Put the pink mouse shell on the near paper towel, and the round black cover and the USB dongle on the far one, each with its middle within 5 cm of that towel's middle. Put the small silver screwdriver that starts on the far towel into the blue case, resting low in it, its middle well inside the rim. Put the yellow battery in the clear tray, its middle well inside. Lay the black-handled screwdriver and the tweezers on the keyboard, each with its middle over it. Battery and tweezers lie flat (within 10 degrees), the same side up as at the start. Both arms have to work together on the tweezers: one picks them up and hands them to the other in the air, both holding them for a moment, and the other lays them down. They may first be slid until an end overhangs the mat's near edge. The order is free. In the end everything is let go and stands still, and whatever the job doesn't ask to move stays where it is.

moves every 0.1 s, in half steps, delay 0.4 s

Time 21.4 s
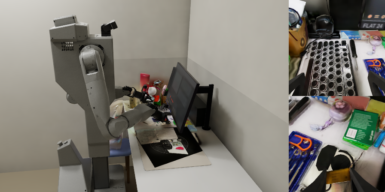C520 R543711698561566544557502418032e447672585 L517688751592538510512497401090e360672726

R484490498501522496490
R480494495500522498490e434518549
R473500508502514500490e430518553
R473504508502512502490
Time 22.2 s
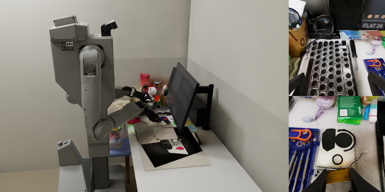C520 R529712699573565521527501404032e423680603 L517688751592538510512497401090e360672726

R478510513
Re484500512
R510496489e491500509
R503498496
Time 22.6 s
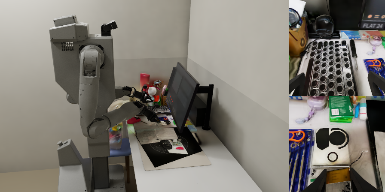C520 R527713699576564514518500402032e415681610 L517688751592538510512497401090e360672726

R493500505
hold
hold
hold
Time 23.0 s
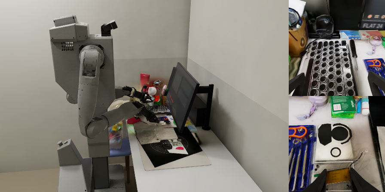C520 R528713698576563513518500402032e412682612 L517688751592538510512497401090e360672726

hold
hold
hold
R498506498
